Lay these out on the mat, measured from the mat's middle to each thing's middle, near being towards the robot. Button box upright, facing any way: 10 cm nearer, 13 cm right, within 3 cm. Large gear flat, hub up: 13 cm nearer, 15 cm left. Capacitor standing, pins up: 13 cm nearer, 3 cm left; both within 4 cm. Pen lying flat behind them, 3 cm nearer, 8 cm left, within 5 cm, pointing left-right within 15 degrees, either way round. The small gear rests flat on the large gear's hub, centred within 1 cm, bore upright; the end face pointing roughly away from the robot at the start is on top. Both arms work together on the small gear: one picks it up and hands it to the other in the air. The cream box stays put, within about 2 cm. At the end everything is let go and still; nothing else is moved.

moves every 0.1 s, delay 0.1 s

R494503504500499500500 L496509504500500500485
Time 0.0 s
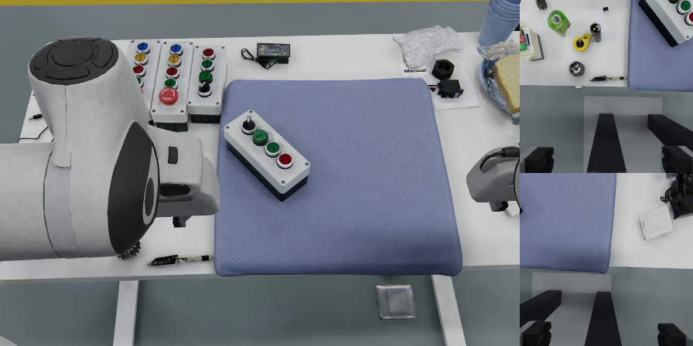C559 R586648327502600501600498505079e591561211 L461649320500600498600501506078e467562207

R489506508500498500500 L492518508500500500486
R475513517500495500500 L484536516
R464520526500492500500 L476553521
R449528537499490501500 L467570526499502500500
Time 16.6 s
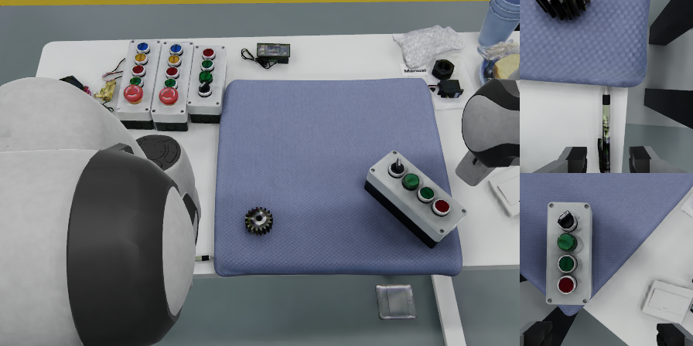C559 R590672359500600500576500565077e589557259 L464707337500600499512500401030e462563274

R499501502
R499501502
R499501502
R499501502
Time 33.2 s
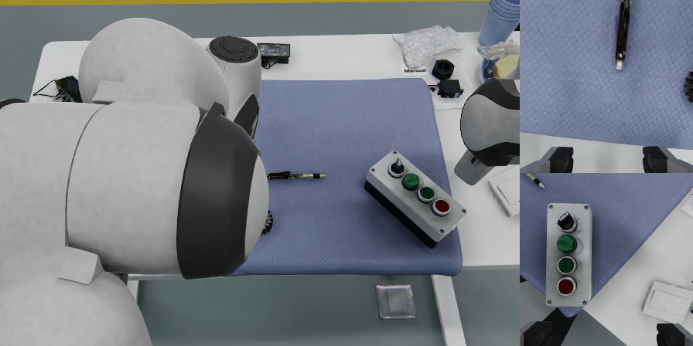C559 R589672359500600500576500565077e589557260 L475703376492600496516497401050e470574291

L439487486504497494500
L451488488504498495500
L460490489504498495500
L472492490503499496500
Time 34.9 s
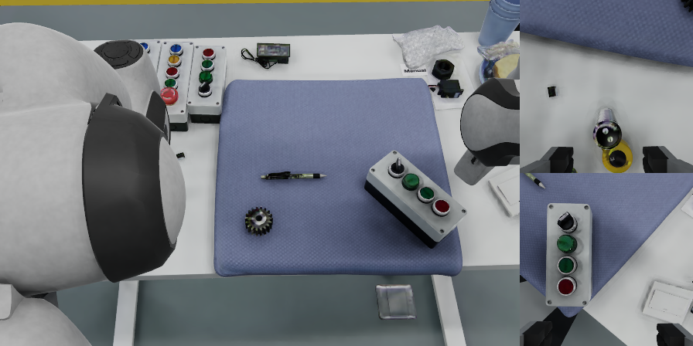C559 R589672359500600500576500565077e589557260 L450699371500600500521500402050e459570285

hold
hold
L500501502
hold
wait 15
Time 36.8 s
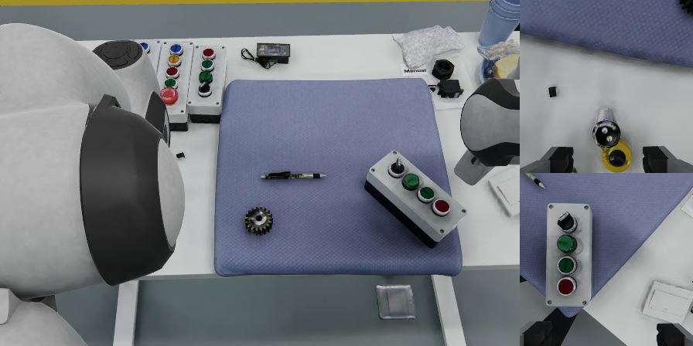C559 R589672359500600500576500565077e589557260 L450698371500600500521500402050e459569285

hold
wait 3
L500511499
L499521499
L499521499
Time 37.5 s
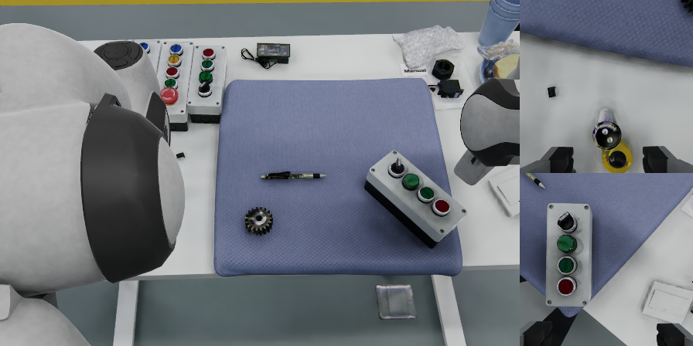C559 R589672359500600500576500565077e589557260 L450700371500600499521499402050e459570286

L499524501
L498522502
L498520503
L498518503
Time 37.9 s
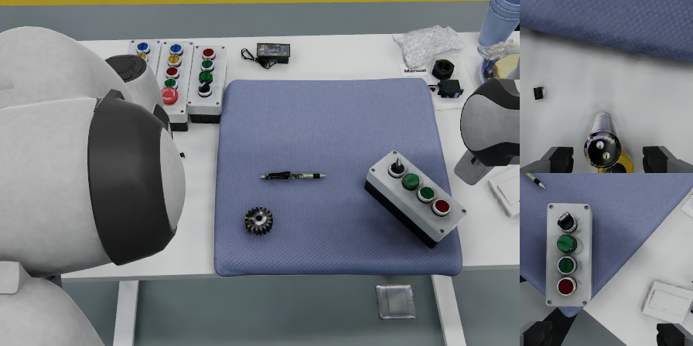C559 R589672359500600500576500565077e589557260 L451706370501600499521499402050e458573289

L498515503
L498510503
L498508502
L497508502
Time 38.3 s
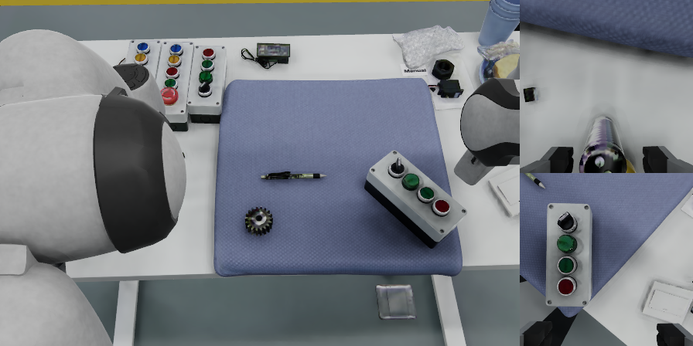C559 R589672359500600500576500565077e589557260 L451711371501600499521498402050e458575293

L497509502
L497510502
L498508502
L498505502
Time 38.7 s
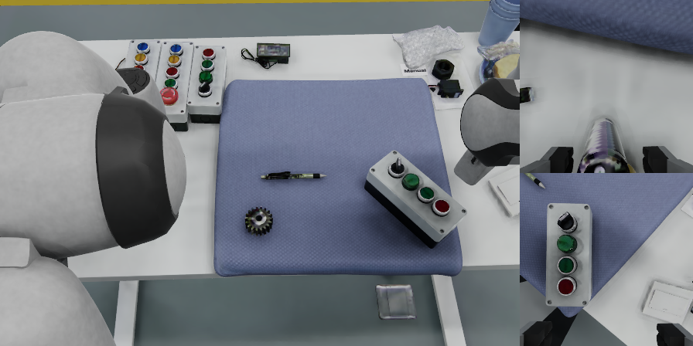C559 R589672359500600500576500565077e589557260 L451713371501600499521498402050e458576294

L498502502
L498501502
L498500502
L498500501
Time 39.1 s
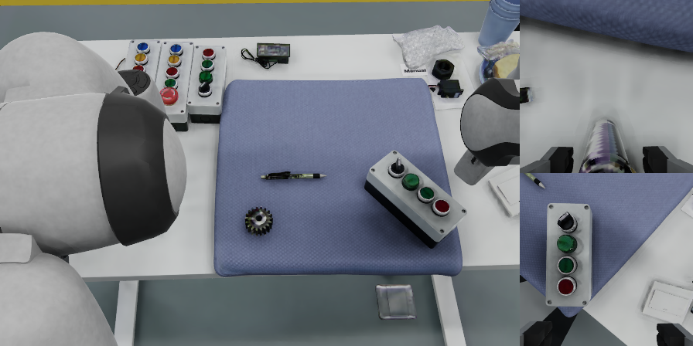C559 R589672359500600500576500565077e589557260 L450713371501600499521499402050e458577294

hold
hold
hold
hold
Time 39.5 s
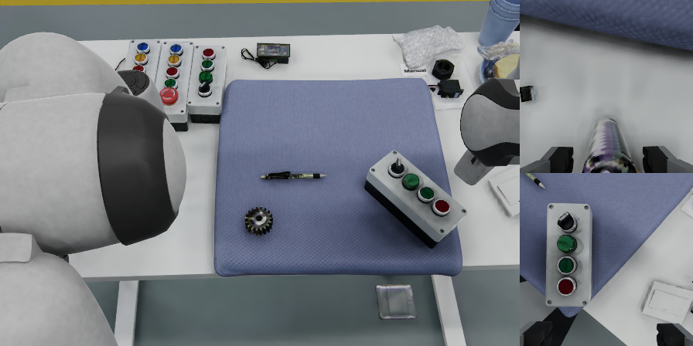C559 R589672359500600500576500565077e589557260 L450713371501600500522500402050e457577294

L500500499500501501460
L500500499500501501460
L500500499500500501467
L500500499500500500471
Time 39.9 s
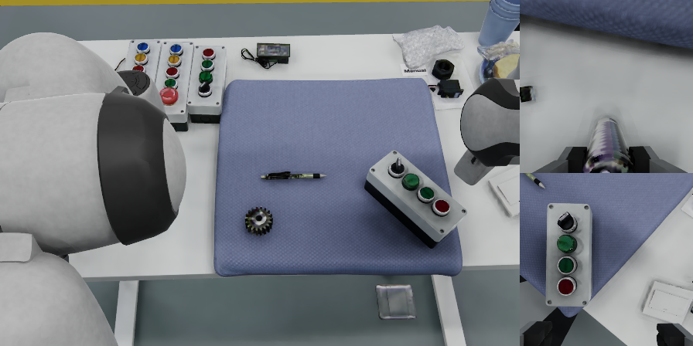C559 R589672359500600500576500565077e589557260 L450714371500600500520500402030e457577294

L500500499500499500471
L500500499500499500471
L502485498
L503471498
L515450494
L527432489
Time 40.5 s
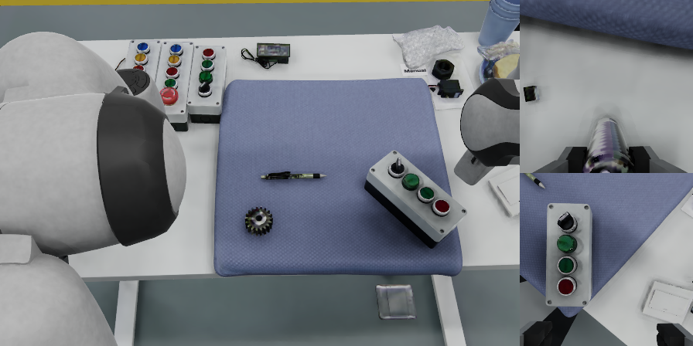C559 R589672359500600500576500565077e589557260 L450712372500600501521501402030e458576293

L550432480
L567440471
L579458464
L583474461
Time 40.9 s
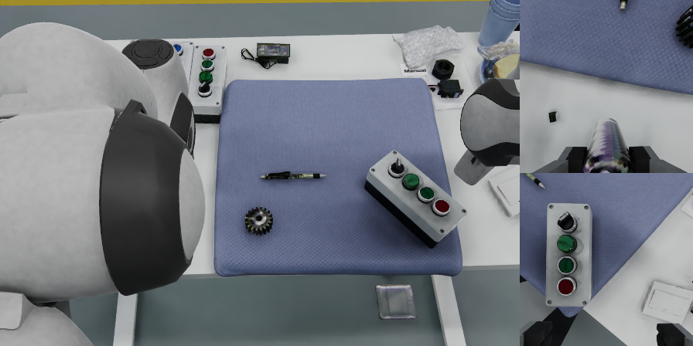C559 R589672359500600500576500565077e589557260 L464696371500600502521502402030e463568284

L582483462
L580487463
L578488466
L577487468
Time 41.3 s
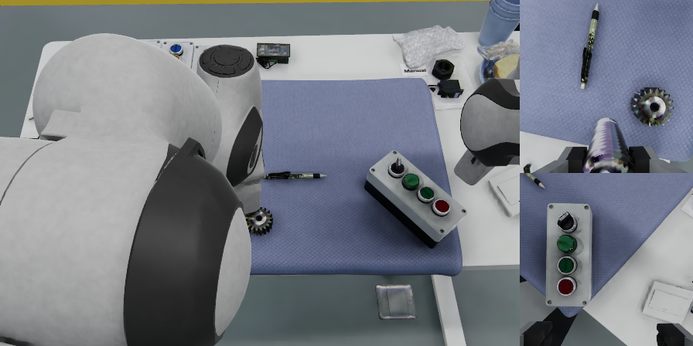C559 R589672359500600500576500565077e589557260 L491692363501600502521501402030e470565277

L572488470
L567488472
L555496476
L545503482
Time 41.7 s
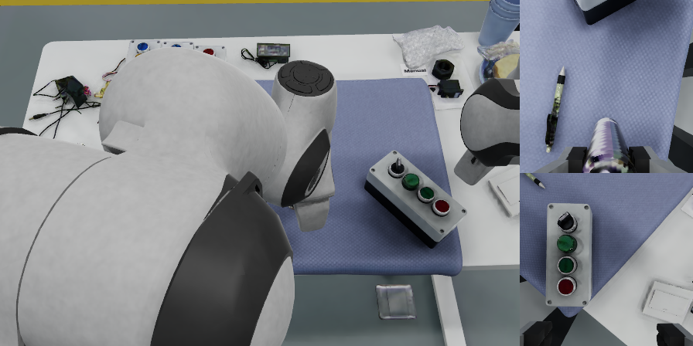C559 R589672359500600500576500565077e589557260 L515692356501600502520501402030e476565276

L532515489
L523526494
L514530500
L510530503
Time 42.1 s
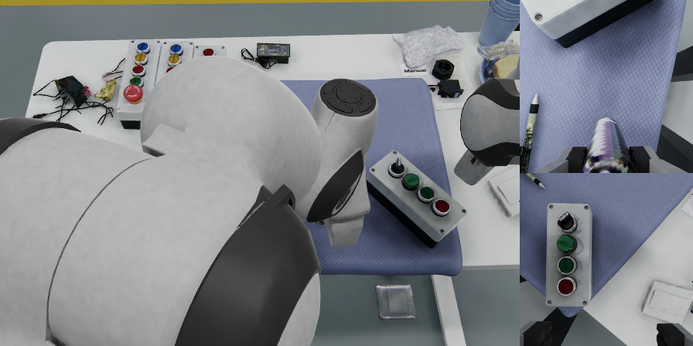C559 R589672359500600500576500565077e589557260 L525696351500600501521501402030e480566277

L506520505
L504510506
L504502506
L503498506
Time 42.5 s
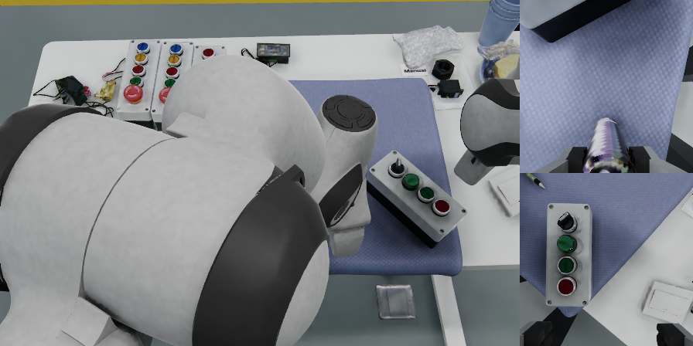C559 R589672359500600500576500565077e589557260 L526703350500600500521500402030e482569282

L503497505
L502498504
L501500502
hold
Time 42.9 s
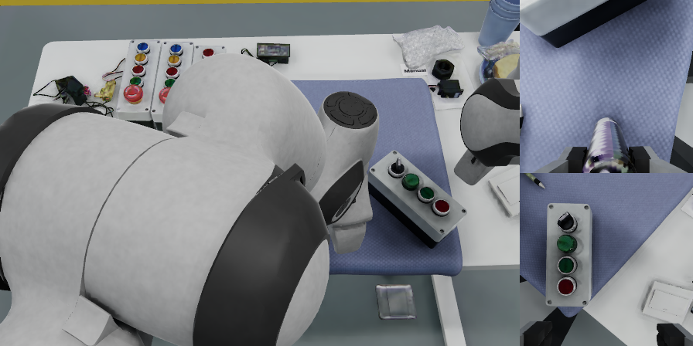C559 R589672359500600500576500565077e589557260 L527702352501600501521501402030e482570282

hold
hold
hold
hold
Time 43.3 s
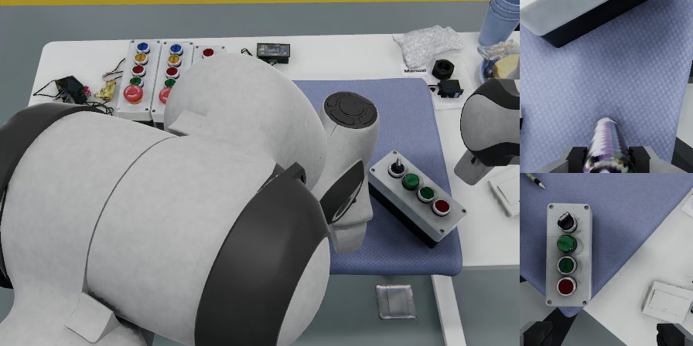C559 R589672359500600500576500565077e589557260 L527702352501600500521500402030e482570283

hold
L499499499499500501523
L499499499499500501523
L500499499500500500522
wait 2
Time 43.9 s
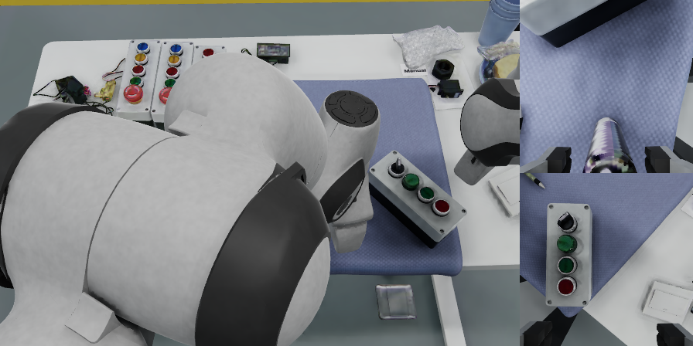C559 R589672359500600500576500565077e589557260 L527702352500600500521500402053e482570283

hold
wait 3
L499486499
L499473499
L494451501
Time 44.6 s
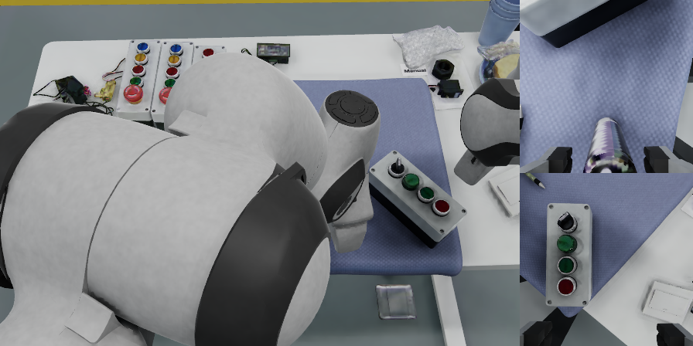C559 R589672359500600500576500565077e589557260 L527702352500600500521500402052e482569282

L489433501
L465442508499490498500
L442458514500481496500
L423484518500475495494
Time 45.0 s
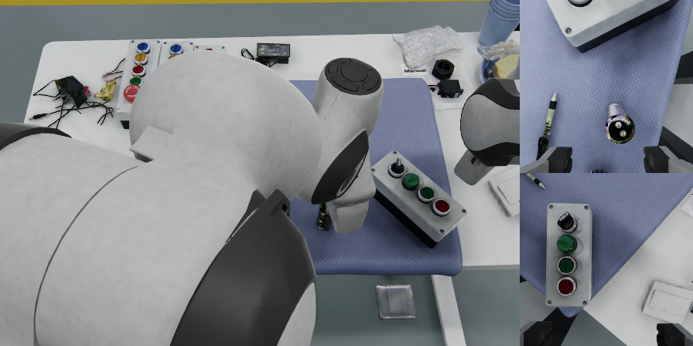C559 R589672359500600500576500565077e589557260 L521685356500600502530502405052e477564274

L413504519500471494494
L414515518500469494500
L418517520502468494500
L422518522504468494500
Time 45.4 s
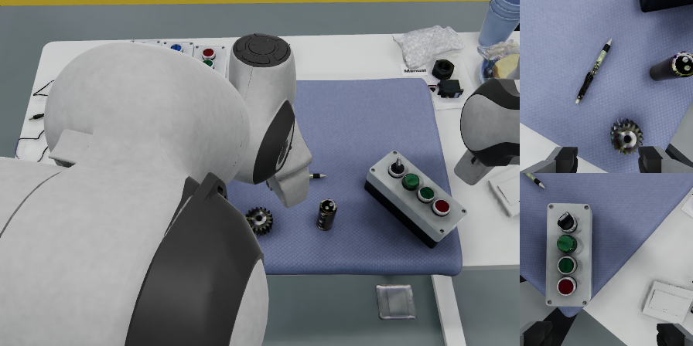C559 R589672359500600500576500565077e589557260 L496686362502600502554501416044e471562272

L424519525504467494500
L424521526505467494500
L424521528505467495500
L423521532505467495500
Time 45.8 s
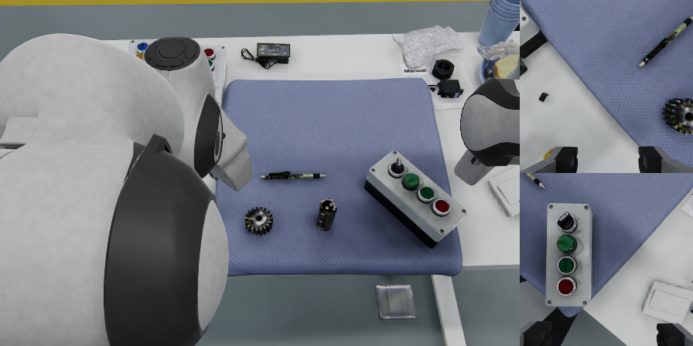C559 R589672359500600500576500565077e589557260 L470690368504600506579501438044e466564276

L423521535505467496500
L422521537506467496500
L421522537506467497500
L421523537506467498500
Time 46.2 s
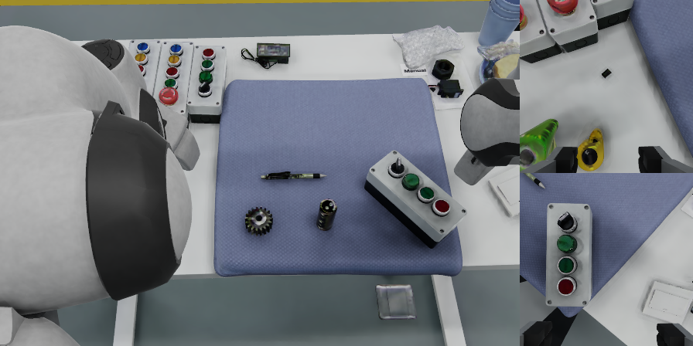C559 R589672359500600500576500565077e589557260 L442694376503599512596501472044e459569284

L420523538506467498500
L425523537506469498500
L429522536506471499500
L442524532505476499500
